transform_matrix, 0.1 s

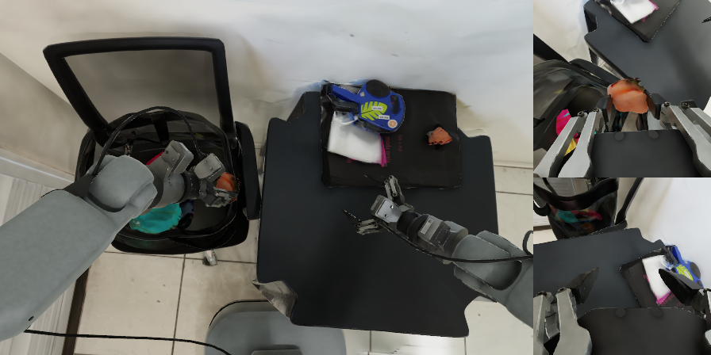R 467 -148 154, 52 49 -70, 83 -49 27, 100. L 479 154 152, 15 -46 -87, -74 -64 21, 51. Camera 345 87 894, 21 -3 -98, 1 -100 3
right matrix: 0.207 0.829 0.519 0.467 0.724 -0.487 0.489 -0.148 0.658 0.274 -0.701 0.154; gripper: 0.100
left matrix: 0.654 -0.742 0.149 0.479 -0.616 -0.636 -0.465 0.154 0.439 0.212 -0.873 0.152; gripper: 0.051

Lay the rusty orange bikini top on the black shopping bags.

right matrix: 0.170 0.833 0.526 0.460 0.720 -0.469 0.512 -0.140 0.673 0.291 -0.680 0.158
left matrix: 0.670 -0.725 0.160 0.478 -0.595 -0.653 -0.469 0.138 0.445 0.219 -0.869 0.153; gripper: 0.047
